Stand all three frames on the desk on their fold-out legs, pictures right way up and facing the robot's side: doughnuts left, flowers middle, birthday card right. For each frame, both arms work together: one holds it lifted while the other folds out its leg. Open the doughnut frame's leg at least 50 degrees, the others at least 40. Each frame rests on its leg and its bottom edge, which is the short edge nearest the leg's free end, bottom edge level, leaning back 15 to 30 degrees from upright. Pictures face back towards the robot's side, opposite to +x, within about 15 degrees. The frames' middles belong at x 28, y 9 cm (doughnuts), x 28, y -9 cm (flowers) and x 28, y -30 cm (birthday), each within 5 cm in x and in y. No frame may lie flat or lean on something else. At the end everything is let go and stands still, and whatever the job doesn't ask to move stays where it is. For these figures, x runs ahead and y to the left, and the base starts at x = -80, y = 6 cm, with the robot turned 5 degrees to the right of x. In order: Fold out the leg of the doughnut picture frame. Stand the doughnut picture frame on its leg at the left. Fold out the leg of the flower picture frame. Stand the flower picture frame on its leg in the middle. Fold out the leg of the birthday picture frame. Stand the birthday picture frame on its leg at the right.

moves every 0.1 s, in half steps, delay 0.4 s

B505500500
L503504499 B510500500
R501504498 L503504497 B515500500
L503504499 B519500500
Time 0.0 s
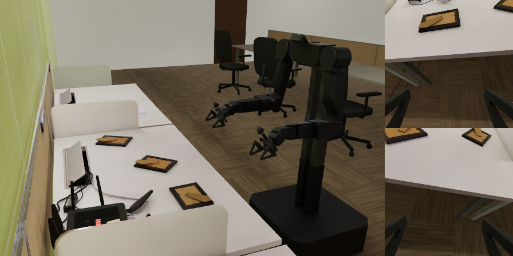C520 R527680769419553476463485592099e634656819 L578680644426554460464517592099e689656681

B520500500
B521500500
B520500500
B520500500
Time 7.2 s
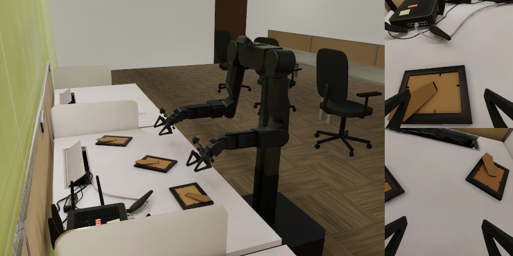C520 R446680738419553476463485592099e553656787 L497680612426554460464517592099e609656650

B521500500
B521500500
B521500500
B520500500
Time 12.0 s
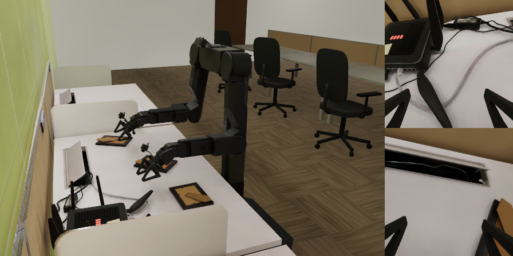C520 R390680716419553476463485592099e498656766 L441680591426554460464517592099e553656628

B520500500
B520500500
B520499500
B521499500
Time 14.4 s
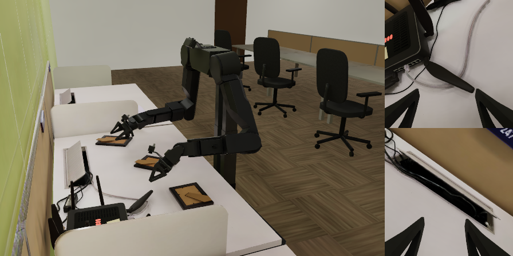C520 R391674698421537451439458567054e487653773 L455680587432570478502533595075e566643606

R536458462514460518500 L576504497500520478500
R531452465514462518500 L578512492500516477500
R532454467513462516500 L575516495503516475500
R521466480508476512500 L545510494501510485500
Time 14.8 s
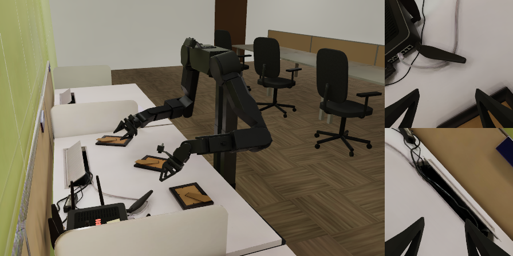C520 R400671690433536435429445544054e483649780 L471681588442580488523531592075e576634598

R519468484506476511500 L547514490501508485500
R531468475509466510500 L559524497506512479500
R521468485509476510500 L553522490503508482500
R516462487506476511500 L552526488505506482500
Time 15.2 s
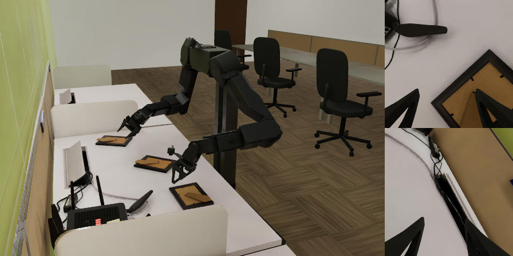C520 R406666684446536424425438524054e476645784 L483683588452588495537525590075e582625592

R534470479508466507500 L565532499512510479500
R522474487508474507500 L557528492507508481500
R517468489503478508500 L552526488507506481500
R528474487505476504500 L547522501510508485500
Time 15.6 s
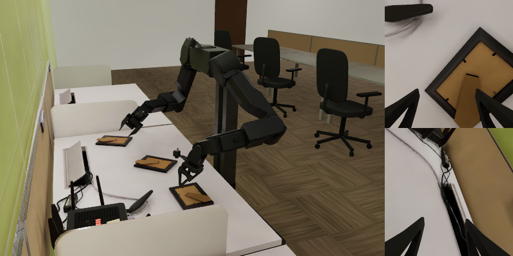C520 R410662680458538418425434508054e470642785 L492686588461592501545518587075e584619589

R528476489505476504500 L552524494508506484500
R516474493502482505500 L542518492505504487500
R506486500502492505500 L523522496503502493500
R505492504 L510524497
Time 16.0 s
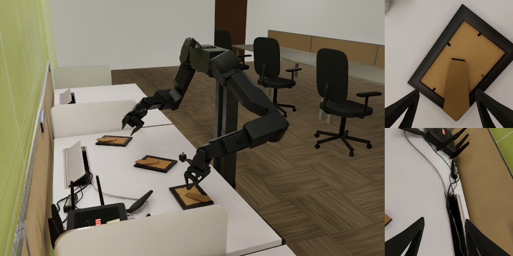C520 R415659676472542413426433492054e464638786 L501690588471595510552507585075e585615586

R506494507 L504526500
R504494506 L499522497
R504494506 L495520502
R504494506 L497520503
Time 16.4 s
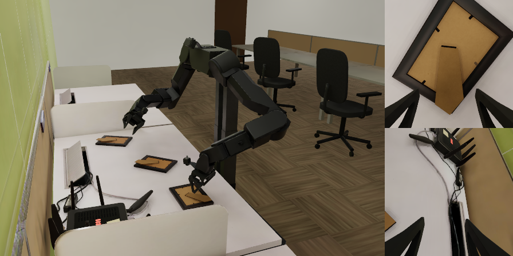C520 R418657674479543412428432484054e460636786 L507693588477596515555500584075e585612584

R502496505 L497520501
L497516501
L499512502
L499506502
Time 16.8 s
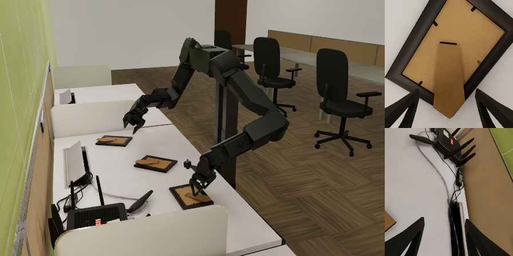C520 R418657674479543412428432484054e460636786 L507697588478597514555500584075e584614584

L497504501
L497504501
L497504501
hold
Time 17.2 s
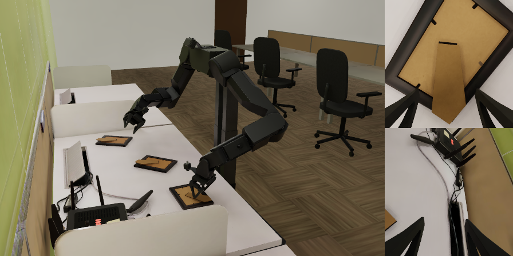C520 R418656675480543412429432483054e460635787 L507699588478597514555500584075e583615585

hold
hold
hold
L500508506
L499514513
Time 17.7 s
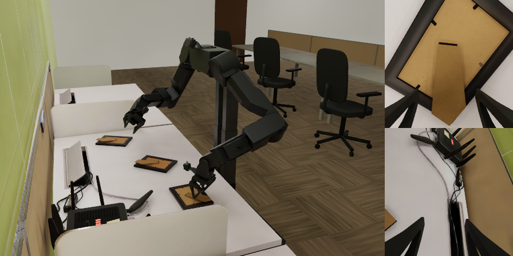C520 R418656675480543412429432483054e460635787 L507699588478597515555500584075e583615585

L502520518
L501520515
L502518507
L499514504
L498512499
L498512499
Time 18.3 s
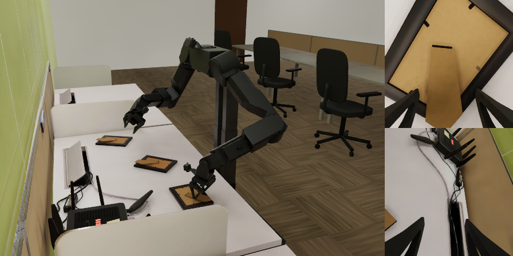C520 R418656675480543412429432483054e460635787 L507702590479597515555500583075e583617586

L502510501501500498460
L506510502501498498460
L506506500499496497465
L509506504501498496483
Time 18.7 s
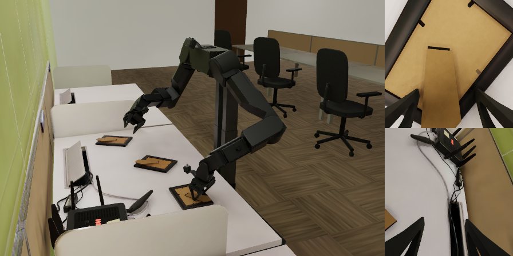C520 R418656675480543412429432483054e460635787 L506704591478596515556500583075e582619587

L509504504501498498483
L508504501501500498483
R518492492501484503500 L506480502
R537484482504470506500 L504456500
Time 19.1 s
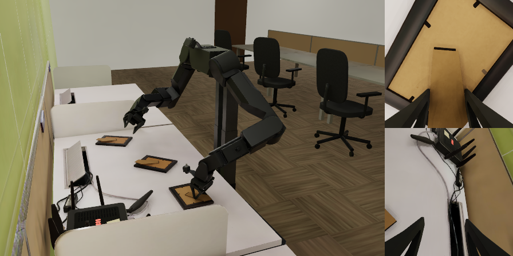C520 R418656675480543412429432483054e460635787 L506704591478596514556501583046e582619587

R538478480507466509500 L503440503502502501490
R538476478503464508500 L491426501500506504490
R534480479502466505500 L476428517508516507490
R530484484503470503500 L469432535516526508490
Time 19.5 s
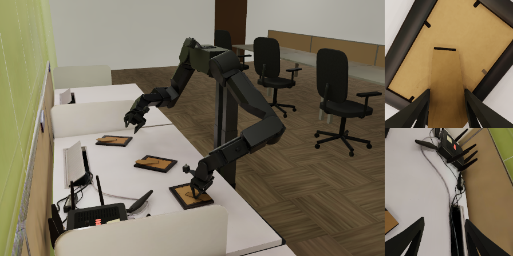C520 R421655674486543411431431478054e458634786 L506703591479597515554498584046e582619587

R517492489503482503500 L475452527510520506490
R519494490502480501500 L467452526510518508490
R530492488502472501500 L469448542518522509490
R515492489501480503500 L471454532512520509490
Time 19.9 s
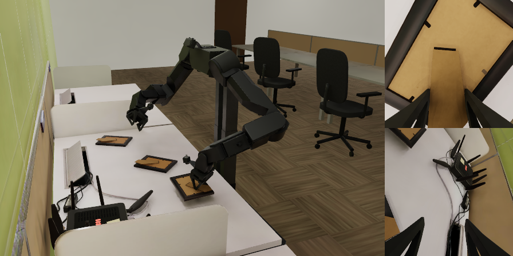C520 R429650669507544411441429460054e449629784 L506692595480595523559493580046e583613584

R515490489500482500500 L470452529512520507490
R528494489501474498500 L471448542517524506490
R520496486500478500500 L473458530510520506490
R517492485500480500500 L474456533512520507490
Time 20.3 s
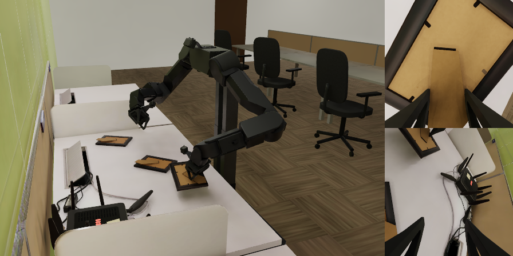C520 R435647667522545413450429451054e444626781 L501684602480591535569488571046e579612580

R525496486500476496500 L475452544517524506490
R521496485500480496500 L473460530512518507490
R521494480497478497500 L473458530512518507490
R531492480495472496500 L475454544518522505490
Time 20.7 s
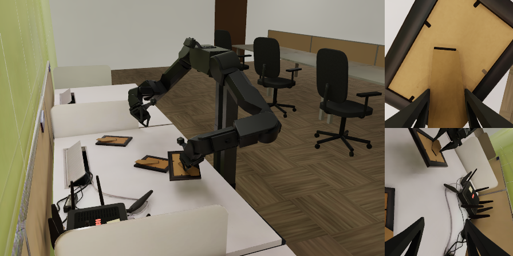C520 R440644666536544418459428444054e439622779 L496677609482586548579483559046e573611576

R525494480497480497500 L475462531512518507490
R526494478495480496500 L474462533512516507490
R533492481494472493500 L476458544518520505490
R526496478497478497500 L476466536513518505490
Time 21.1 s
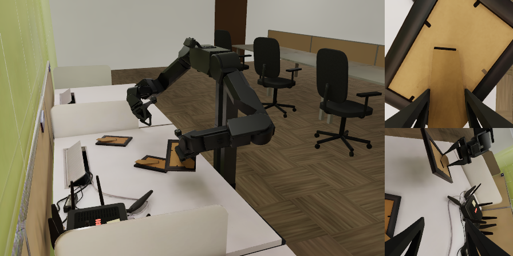C520 R445642666551542425468428438054e434618776 L491669617487579559587480546046e566612574

R522494476494482498500 L474468535513514505490
R527496480493480495500 L481468538516516504490
R528498479495480496500 L475466537515516506490
R516498481497488497500 L483478521509508504490
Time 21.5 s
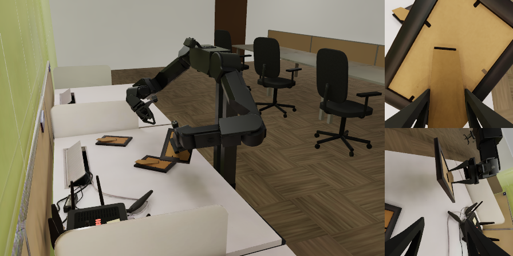C520 R451640665564538434478427436054e431616771 L486661625493573568593480532046e557612571

R512500481497490497500 L490484515506506502490
R513500484497490497500 L491484518507508503490
R514502480498490499500 L486478520509508504490
R512498481496492499500 L489482517507506503490
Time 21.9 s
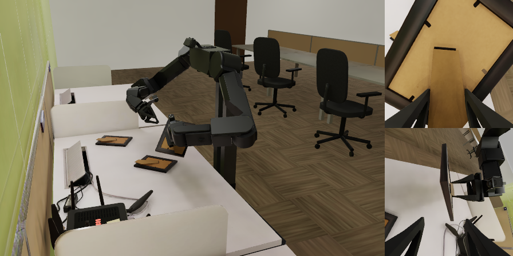C520 R456638664573535442485425436054e428615767 L482655631498566575596480520046e549613570

R509500482497492497500 L493488512504506501490
R508502484499494497500 L493486512506504500490e483492494
R509502482498494499500 L492484514506504502490
R511500483496494499500 L495488509504506501490
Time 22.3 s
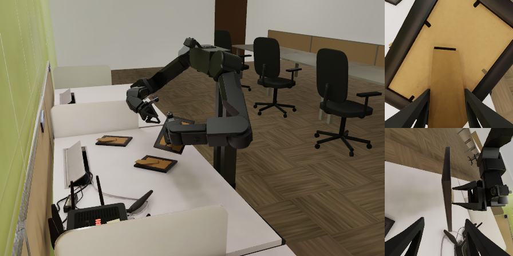C520 R459637663578533446489423437054e427614764 L480653634501563577597480515046e545614570

R508502484 L497490507
R504502484 L495492507
R503502486 L499494504
R501502485 L499494504
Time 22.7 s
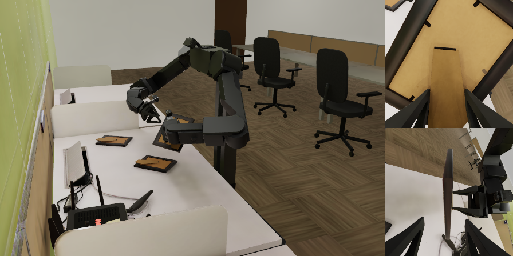C520 R460637662581531450491423437054e426614762 L479651636503561579597481511046e542613570

R503502486 L499494504
R503502486 L499494502
R502502490 L499494502
R500502496 L499496502
hold
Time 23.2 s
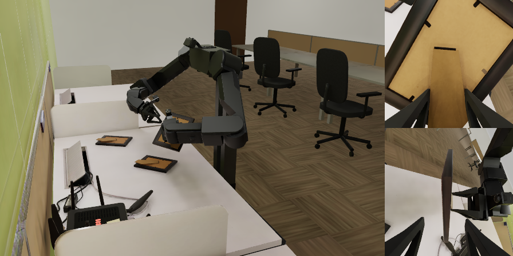C520 R461637662581531450491422438054e426614762 L479651637505561579598481509046e540613569

hold
hold
R512504492500498500500
R522508483498496499500
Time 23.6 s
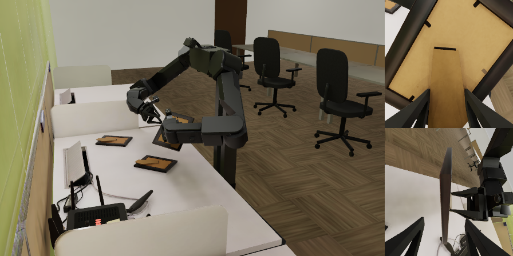C520 R461637660581530450491422438054e426615760 L479650637504560580598480509046e540613569

R531510480
R532512483
R524512494
R523510496501496496500
R522508493
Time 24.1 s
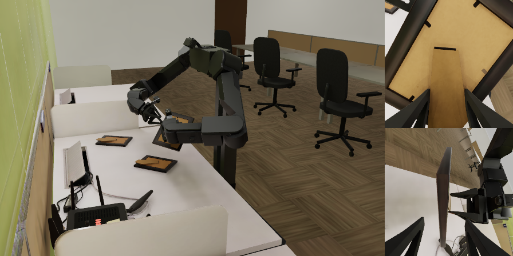C520 R463637658582530451492421439054e426615758 L479650637504560580598480509046e540613569

R523508492
R516508498501498498460
R507508503501498498460
R505506504501498498461
